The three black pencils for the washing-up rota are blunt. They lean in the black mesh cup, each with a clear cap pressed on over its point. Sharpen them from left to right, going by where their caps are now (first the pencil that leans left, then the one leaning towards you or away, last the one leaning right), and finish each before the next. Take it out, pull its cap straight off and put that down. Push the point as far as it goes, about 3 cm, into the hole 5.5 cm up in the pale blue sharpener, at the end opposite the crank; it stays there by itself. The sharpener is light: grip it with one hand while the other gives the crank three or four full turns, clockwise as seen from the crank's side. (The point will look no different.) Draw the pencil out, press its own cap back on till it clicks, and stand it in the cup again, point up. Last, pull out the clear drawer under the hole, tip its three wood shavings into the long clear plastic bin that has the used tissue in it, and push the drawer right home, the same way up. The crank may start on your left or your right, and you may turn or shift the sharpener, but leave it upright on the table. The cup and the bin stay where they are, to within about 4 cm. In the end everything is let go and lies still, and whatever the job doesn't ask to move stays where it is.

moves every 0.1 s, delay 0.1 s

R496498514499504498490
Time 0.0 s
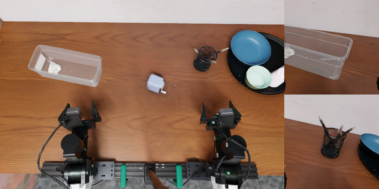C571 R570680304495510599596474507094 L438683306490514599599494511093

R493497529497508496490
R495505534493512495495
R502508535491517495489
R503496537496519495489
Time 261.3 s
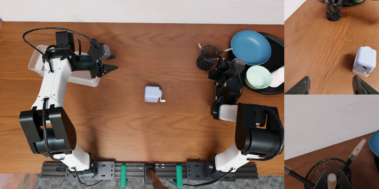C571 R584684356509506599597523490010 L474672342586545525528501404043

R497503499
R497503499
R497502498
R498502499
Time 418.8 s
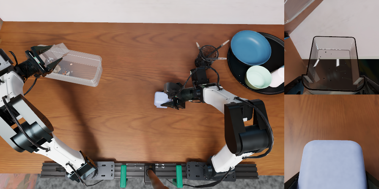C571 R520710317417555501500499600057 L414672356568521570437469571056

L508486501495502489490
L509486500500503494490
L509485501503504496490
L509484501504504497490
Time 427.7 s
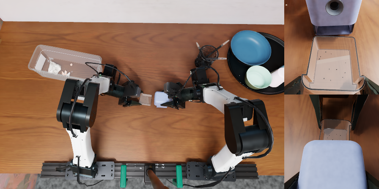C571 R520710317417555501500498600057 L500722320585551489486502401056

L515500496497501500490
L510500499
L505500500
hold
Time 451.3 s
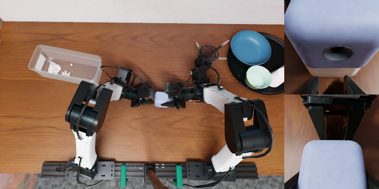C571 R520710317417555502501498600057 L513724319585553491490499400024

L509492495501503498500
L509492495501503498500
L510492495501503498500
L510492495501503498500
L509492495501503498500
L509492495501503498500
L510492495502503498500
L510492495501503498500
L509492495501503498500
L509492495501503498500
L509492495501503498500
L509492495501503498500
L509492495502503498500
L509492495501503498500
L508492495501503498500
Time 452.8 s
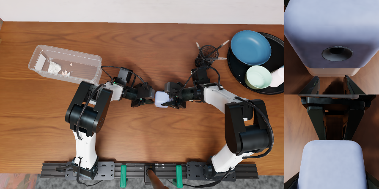C571 R520710317417555502501498600057 L513724319584554492491500400024

L508492495501503497500
R501496504501501500490 L495492497500502496500
R503493510 L483492500498500495500
R503493509 L478479505502500495515
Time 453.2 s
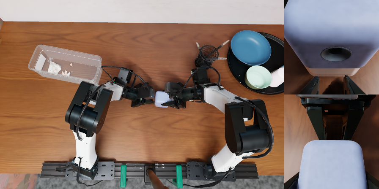C571 R520709318416554502501498600057 L513724317584553490490497401024

R503496508 L477466514507499494515
R505504502 L479457522512499494508
R506506502500502497530 L480452520512500495522
R506507502500502496530 L478451517511500496521
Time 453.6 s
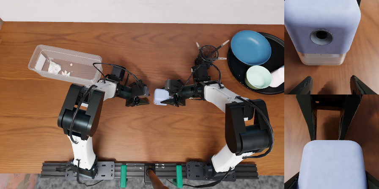C571 R519706319414551501500497600062 L506715319585551491491497400050

R507507502500502496524 L483463514510501497510
R508509503500503495500 L490472516511500496500
R508509503500503494500 L494480515510500496500
R517498503502503495500 L495497507504500499500
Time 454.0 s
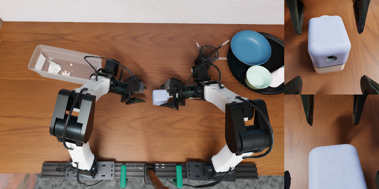C571 R519706319413550501499497600086 L503707320586550492490502401059

R526486502504503495500 L495509501500500501500
R529480504506502496500 L496516498498500502500
R532478505508501495500 L496516498497500502500
R535481502506500494500 L494515499497500502500
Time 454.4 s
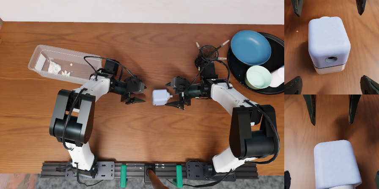C571 R525698319413549503502497600086 L503708320586550492490502401059

R536483500505500491500 L495512500
R532485502507499489500 L495510501
R527489502507499488500 L495509502
R521497502506499488500 L495510502
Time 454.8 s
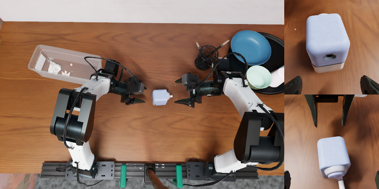C571 R534689319413550505503495600086 L503709320586550492489502401059

R516502502505500489500 L495509502
R511512499501499490500 L495509502
R509518496498500491500 L495509502
R509522495496500491500 L495509502
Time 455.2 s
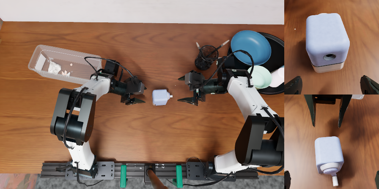C571 R535687319414551506502491600086 L503709320586550492489502401059

R508524494494500492500 L495509502
R507527492493500492500 L496507502
R507529491492499492500 L497503502
R506532490491499492500 L498501503
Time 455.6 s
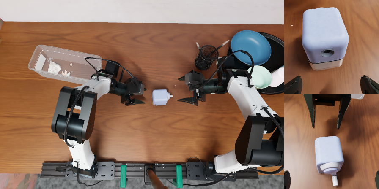C571 R535687319414551506502491600086 L503711319585551490489500401059

R506532490491499492500 L498500503
R506528490492500492500 L498500503
R507527490493500492500 L498499503
R507526490493500492500 L498499503
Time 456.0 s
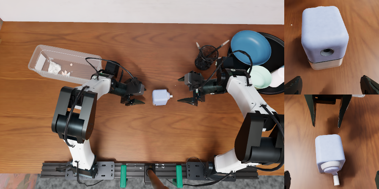C571 R535689319414551505501492600086 L503711319585552490489500401059

R507526490493500492500 L498499503
R507526490493500492500 L498499503
R507526490493500492500 L498499503
R507526490493500492500 L499499503
R507523492494500493500 L499499502
R505516495496500494500
R504509497498500496500
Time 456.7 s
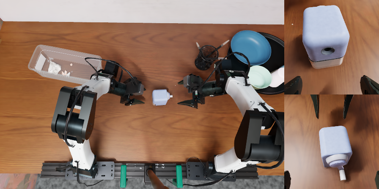C571 R536694317417555502501498600086 L502711319585552491489500401059

R503505498499500497500
R502505498
R502504498
R502504498
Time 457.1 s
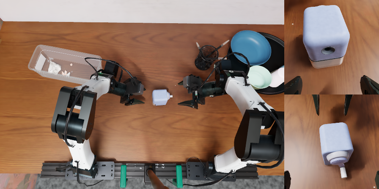C571 R536694317417556502501498600086 L502711319585552491489501401059

R502504498
R502504498
R502504498
R502504498
R502504498
R501503499
R501502499
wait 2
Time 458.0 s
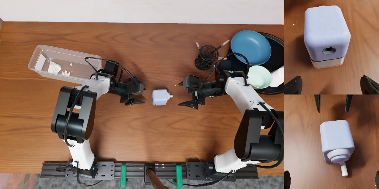C571 R537695317418557502501498600086 L502711320585552491489501401059

hold
hold
L506511500499494500480
L512522500499489500480
L515532491492486501475
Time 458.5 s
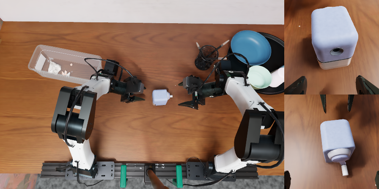C571 R537695317418557502501498600086 L503713324587550500494511401041

L517535483487485502484
L516528485486489502492
L513522486486492503500
L513510494491495502500
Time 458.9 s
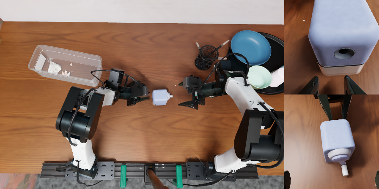C571 R537695317418557502501498600086 L509720322587550506504505400025

L512503499496497501500
L510501500
L507501500
L507500500
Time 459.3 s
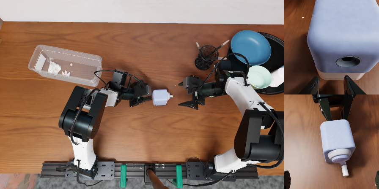C571 R537695317418557502501498600086 L510721323586551507507501400025

L507498500
L507497501
L505499499
L504502495
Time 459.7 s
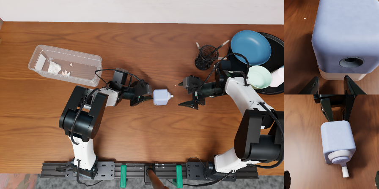C571 R537695317418557502501498600086 L511720324586551507508502400025

L503505491499502501500
L502507489
L501509487
L501509486
L501508486
L502507488
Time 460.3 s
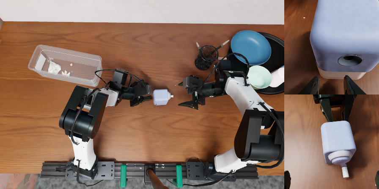C571 R537695317418557502501498600086 L511721323586551507508501400025

L502506489
L502506489
L502506489
L502506489
L502506489
L502505492
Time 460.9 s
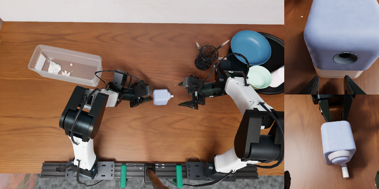C571 R537695317418557502501498600086 L511722321586551506507501400025

L501502496
L500501498
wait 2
L490491501501500499506
L480481503502500498506
